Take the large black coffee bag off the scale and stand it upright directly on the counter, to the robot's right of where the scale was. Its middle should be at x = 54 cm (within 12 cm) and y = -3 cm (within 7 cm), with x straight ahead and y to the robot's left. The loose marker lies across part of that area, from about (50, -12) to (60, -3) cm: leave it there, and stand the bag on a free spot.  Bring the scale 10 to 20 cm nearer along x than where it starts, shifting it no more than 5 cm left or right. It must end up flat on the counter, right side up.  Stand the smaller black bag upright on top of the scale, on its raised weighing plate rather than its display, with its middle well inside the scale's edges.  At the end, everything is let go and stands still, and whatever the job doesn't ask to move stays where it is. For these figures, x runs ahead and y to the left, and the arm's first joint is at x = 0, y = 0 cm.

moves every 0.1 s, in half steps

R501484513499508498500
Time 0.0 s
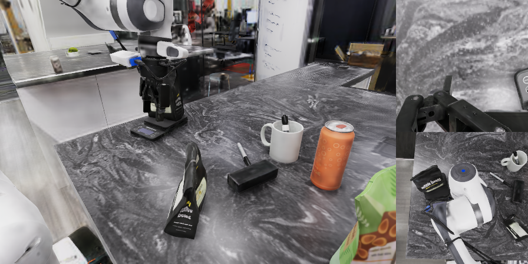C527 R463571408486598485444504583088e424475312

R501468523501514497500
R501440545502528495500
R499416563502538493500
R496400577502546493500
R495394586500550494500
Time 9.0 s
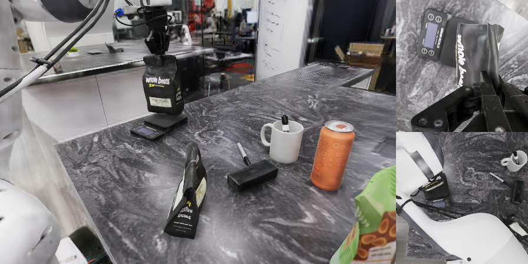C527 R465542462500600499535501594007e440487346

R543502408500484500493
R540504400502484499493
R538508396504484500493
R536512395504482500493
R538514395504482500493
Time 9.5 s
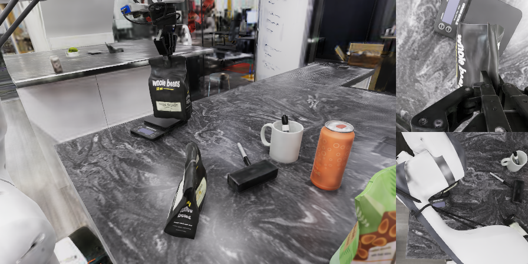C527 R474541447500600497524503597007e438481335

R527516421504488500493
R527516421506488500493
R527518421506486500493
R533520409506484500493
R525516428506488500493
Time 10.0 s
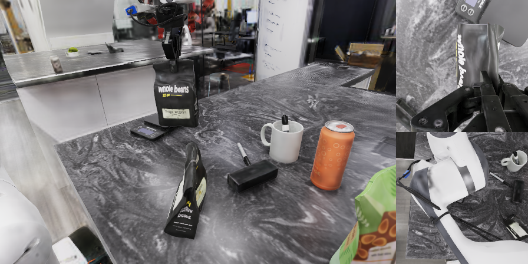C527 R480542433500600497515503599007e433478325

R528518424506488500493
R529518422506486500493
R534522413506484500493
R527520431506488500493
R528520429506488500493
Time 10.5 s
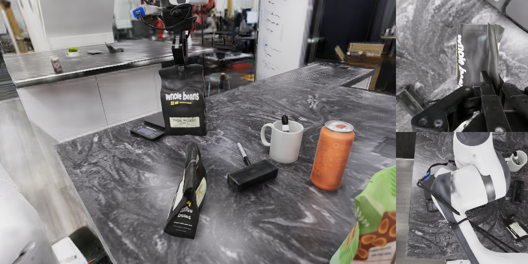C527 R486543421500600497507504600007e430476318

R529524426508486499493
R533526416508484499493
R525524434508488499493
R528524429506488500493
R525526432506486500493
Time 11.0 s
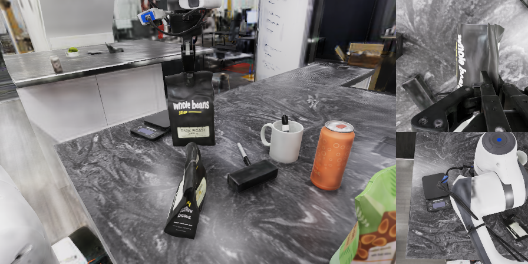C527 R492546409500600497498503600007e426475311

R527526431506486500493
R522524446508490499493
R518524454507492497493
R515526462507494497493
R512528465507494497493
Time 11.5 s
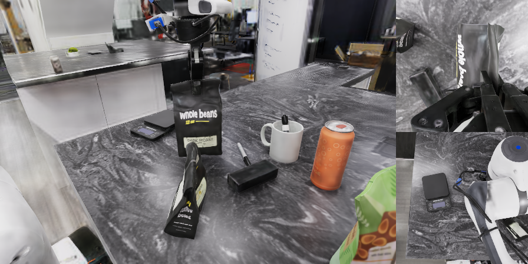C527 R497549399499600497490503599007e424475307

R513526467506494498493
R509522475506496498493
R508520482506498498493
R507522486506498498493
R506526487505500496493
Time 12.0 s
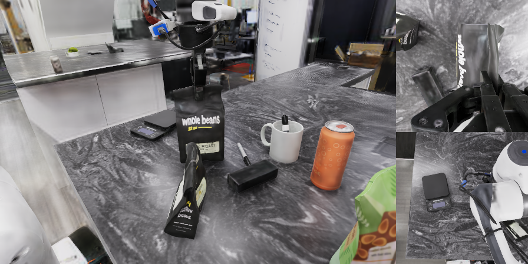C527 R498551396498600497487502599007e423475305

R507528486505500496493
R507528486505500496493
R507522486505500496493
R506514489505500496493
R504510490507500495493
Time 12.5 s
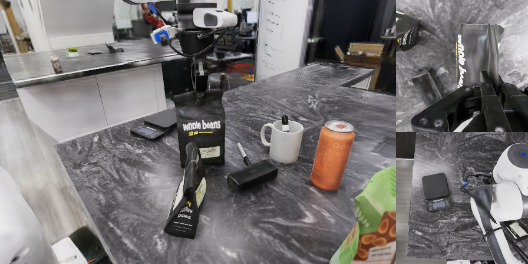C527 R498554395498600497486502599007e423475305

R505508491507500495493
R505508491505500496493
R505508491505500496493
R503508492
R500506496
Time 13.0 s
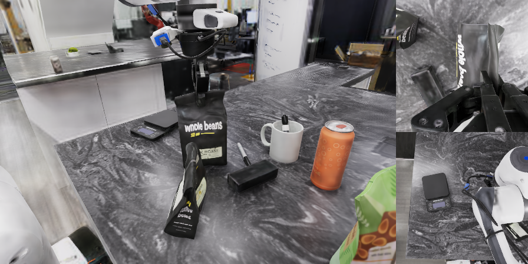C527 R499555395500600499486501599007e421475304

R499504496
R498504501
R499504503
R499504503
R497504503
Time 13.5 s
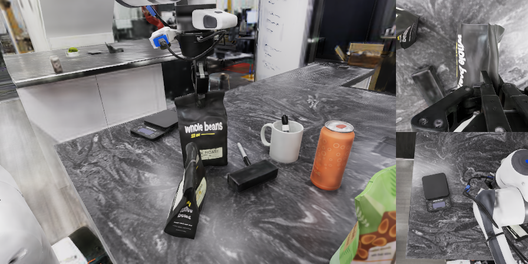C527 R499555394501600500486500599007e420475303

R497504503
R499504503
R499504503
R499504503
R499504503
R499502503499500503533
R499504503499500503533
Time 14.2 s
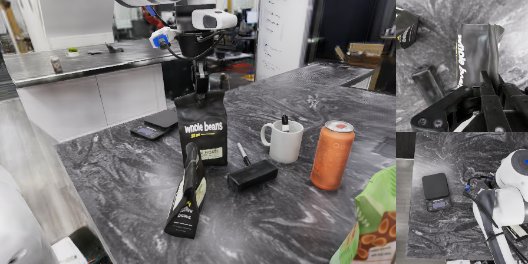C527 R499555394501600500486500599013e420475303

R499502503499500503531
R503500501498500501523
R504496499500502500513
R504494499
R504492499
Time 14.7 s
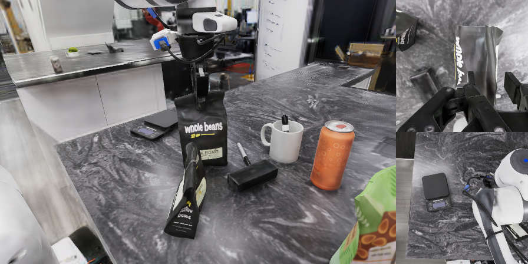C527 R499556394500600500486500599040e421475304

R502492499
R502492499
R502494499
R501496497
hold
hold
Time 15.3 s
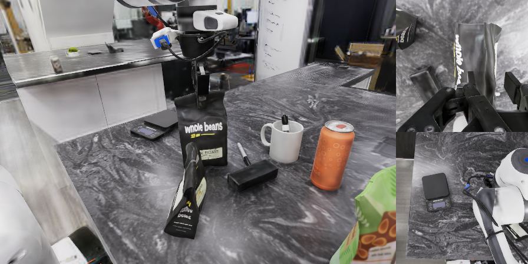C527 R499555395500600500487500599040e421475304

R497476499500500500528
R497454499500500500528
R490434530500492500540
R482422559500486500537
R474442586498480501528
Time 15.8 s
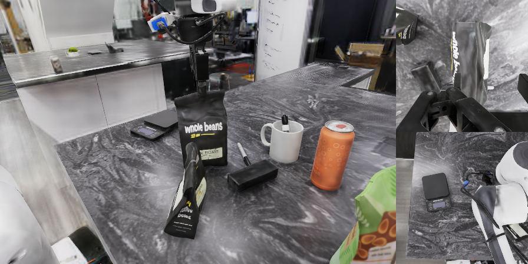C527 R498546398501600501484499599074e421475305

R470468604496474501519
R473492612497472503510
R480518611495472504500
R482532606495472504500
R484542605497472503500
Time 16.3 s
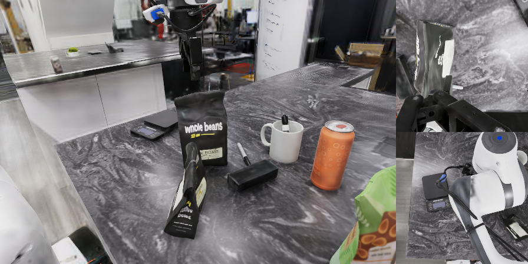C527 R493544415500600501470500596088e427475313

R491532579497478503500
R491536579500478500500
R492540583500478500500
R488548593501474497500
R491540575501480497500
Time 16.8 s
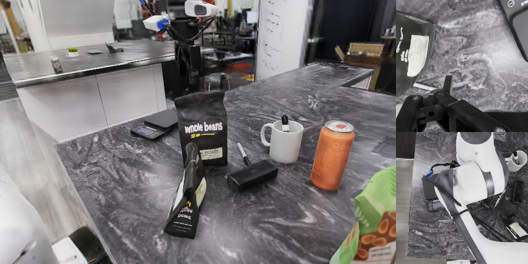C527 R489550427498600500460499592088e433477322

R491546579500478496500
R493548580500476496500
R491554590500474496500
R496544571500478494500
R497548574498478494500
